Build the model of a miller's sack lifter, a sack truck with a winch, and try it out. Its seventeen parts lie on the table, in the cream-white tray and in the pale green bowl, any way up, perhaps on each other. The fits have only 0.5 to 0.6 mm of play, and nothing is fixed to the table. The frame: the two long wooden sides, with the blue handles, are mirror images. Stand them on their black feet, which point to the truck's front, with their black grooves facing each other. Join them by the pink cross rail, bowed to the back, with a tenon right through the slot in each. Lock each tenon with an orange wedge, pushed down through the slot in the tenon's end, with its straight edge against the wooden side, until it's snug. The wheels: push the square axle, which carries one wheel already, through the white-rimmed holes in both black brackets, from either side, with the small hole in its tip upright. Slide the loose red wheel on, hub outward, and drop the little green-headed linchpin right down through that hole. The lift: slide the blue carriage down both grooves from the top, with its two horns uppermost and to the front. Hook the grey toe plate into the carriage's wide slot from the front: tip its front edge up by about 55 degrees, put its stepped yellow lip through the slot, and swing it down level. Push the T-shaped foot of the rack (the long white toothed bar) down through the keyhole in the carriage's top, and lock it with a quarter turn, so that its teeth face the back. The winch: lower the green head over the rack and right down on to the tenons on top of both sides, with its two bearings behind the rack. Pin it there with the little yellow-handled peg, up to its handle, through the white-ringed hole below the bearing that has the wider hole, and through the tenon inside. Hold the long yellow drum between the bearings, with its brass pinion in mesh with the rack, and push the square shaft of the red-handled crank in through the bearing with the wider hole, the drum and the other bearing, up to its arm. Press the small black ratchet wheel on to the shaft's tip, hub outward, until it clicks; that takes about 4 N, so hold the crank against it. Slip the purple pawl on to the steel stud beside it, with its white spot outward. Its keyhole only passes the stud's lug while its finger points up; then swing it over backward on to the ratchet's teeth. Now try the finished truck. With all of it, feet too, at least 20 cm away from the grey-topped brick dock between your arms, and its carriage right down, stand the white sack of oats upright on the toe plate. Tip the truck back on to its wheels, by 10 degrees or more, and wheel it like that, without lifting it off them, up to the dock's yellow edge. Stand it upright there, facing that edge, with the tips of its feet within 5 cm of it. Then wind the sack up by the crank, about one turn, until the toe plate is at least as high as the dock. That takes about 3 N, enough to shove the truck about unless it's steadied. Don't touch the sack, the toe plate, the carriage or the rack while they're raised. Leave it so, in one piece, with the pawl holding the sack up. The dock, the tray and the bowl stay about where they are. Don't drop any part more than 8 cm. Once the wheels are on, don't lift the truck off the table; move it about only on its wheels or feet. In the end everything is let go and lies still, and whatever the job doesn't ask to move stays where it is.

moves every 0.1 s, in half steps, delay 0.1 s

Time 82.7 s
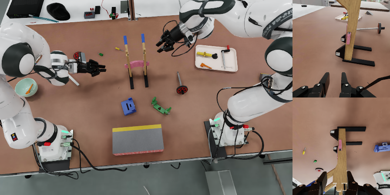C565 R518698423430571492513501401042e613595336 L427736412584548525532492406026e381602333

R573462494497498492500 L364462452471472513500
R549484494497498492500 L366462454473472512500
R531498495497498492500 L365464460473472512500
R521508494495498491500 L363464464475470512500
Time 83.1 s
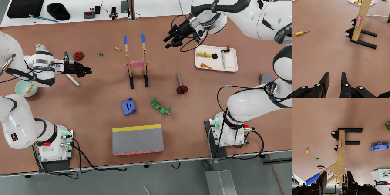C565 R526691423430571493513502401042e616594328 L404735406572564527546485413026e359596322

R516512495495496491500 L360466467477470512500
R516512497495496491500 L362468468479468512500e415508378
R514510499495498491500 L364472468479468512500e456506384
R512506501497498494500 L360480467476468516500
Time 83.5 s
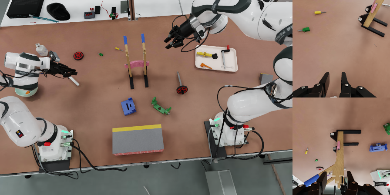C565 R528691422431572491513501401042e617594327 L381732402561574527559480422026e342596307

R504502502 L358488467476470518500
L359494465474470520500
R494498503 L363498464472470518500
R494498503 L365500462470470517500
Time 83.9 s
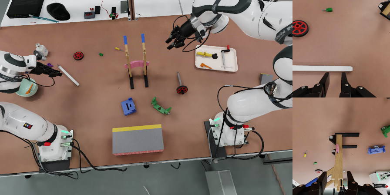C565 R529692422433573490514499401042e617594327 L357730398547584527572481434026e343596296

R494500503 L365502466470470517500
R496502504 L360504469470470517500
R498502504 L356508469468470519500
R500504504 L352520469466470521500
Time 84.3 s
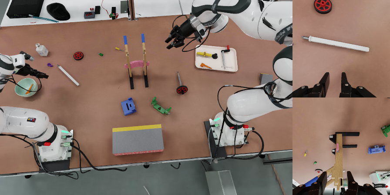C565 R529692422433573490514500401042e616594327 L335730394534591524583484446026e347595293

R500504504 L348530468464470523500
R498504502 L346542468462470523500
R498504502 L346552468460470523500
R498504502 L360570469462470521500
